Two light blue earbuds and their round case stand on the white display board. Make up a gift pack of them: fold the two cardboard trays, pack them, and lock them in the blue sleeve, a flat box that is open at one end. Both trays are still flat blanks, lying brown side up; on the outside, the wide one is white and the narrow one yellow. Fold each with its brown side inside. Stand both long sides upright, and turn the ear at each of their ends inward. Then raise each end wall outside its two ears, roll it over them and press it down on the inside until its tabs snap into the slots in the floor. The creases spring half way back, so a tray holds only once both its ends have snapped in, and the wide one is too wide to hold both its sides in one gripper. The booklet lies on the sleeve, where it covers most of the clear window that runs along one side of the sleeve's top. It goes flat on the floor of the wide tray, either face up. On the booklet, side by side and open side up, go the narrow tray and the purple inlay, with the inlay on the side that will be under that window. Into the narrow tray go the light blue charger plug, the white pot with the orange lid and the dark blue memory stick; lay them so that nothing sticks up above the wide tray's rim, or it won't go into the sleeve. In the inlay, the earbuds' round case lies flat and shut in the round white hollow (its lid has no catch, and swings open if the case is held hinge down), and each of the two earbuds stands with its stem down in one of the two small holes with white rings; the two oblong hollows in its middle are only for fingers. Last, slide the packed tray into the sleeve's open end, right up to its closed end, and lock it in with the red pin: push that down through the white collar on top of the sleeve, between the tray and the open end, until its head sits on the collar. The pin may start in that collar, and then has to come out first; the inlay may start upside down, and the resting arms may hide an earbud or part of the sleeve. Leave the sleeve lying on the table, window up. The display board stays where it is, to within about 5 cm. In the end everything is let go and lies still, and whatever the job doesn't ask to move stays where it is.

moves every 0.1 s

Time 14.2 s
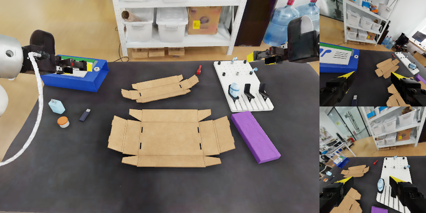C548 R573599386449564558586536536085e640507256 L434605384549564560587464468085e354525253

R496500502500499499500e499500502
R485498506501494496500e495502507
R468497511503488492500e489503515
R450494517505482490500e483506523
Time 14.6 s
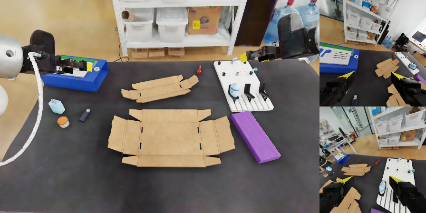C548 R566600389448567553584528546085e637508259 L434605384549564560587464468085e354525253

R434495520506477488500e478510530
R421493521506474487500e475516536
R411493520507471486500e473521541
R406494517508468487500e471528544
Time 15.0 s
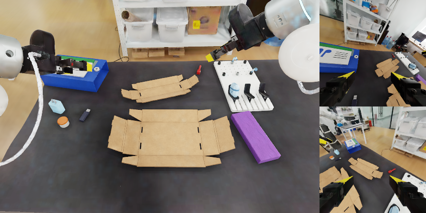C548 R541599394446574540568509573085e630513270 L434605384549564560587464468085e354525253

R405495514508468489500e470534546
R409496512507469492500e470541546
R417497511506469495500e471548545
R430499512504472498500e473554543
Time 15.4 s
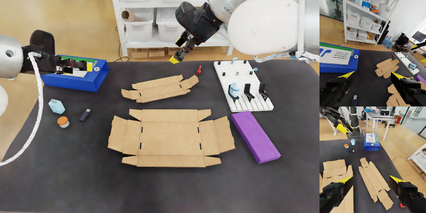C548 R509600398445580522526492596085e619527287 L434605384549564560587464468085e354525253

R445502515502476500500e476559539
R461509517500479502500e478562535
R477517518498482505500e480564529
R493526518495485506500e483563523
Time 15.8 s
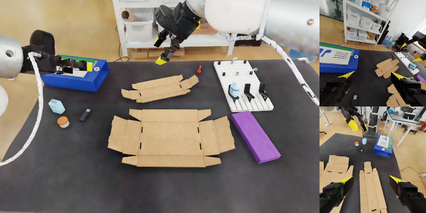C548 R494606402442582502489490599085e610551301 L434605384549564560587464468085e354525253

R505535517493488506500e485560518
R511540515493491507500e487556513
R515542511492494507500e490549509
R516541506492496506500e492541506
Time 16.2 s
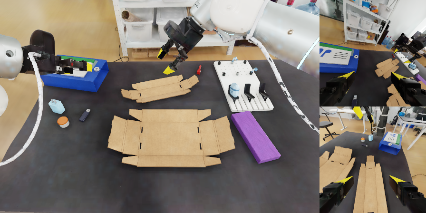C548 R499621406438578487475497597085e605570306 L434605384549564560587464468085e354525253

R513533503494497505500e494531503
R507521501496498503500e496519502
R501509501e497509501
R498501500
